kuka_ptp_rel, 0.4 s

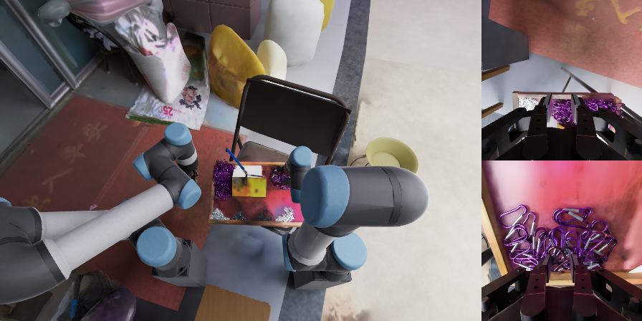R joints -179 -87 150 -169 -91 -178, 368 -175 53, 29 -1 -96, 3 100 0, 25. L joints -223 -119 140 -111 -90 -134, 281 229 172, 0 0 -100, 100 2 0, 26. Camera -176 13 1062, 52 3 -86, 2 -100 -2

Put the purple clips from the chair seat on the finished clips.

R: PTP_REL {A1 0.02, A2 1.01, A3 0.23, A4 -1.24, A5 0.00, A6 0.02}
R: GRIP(0.0)
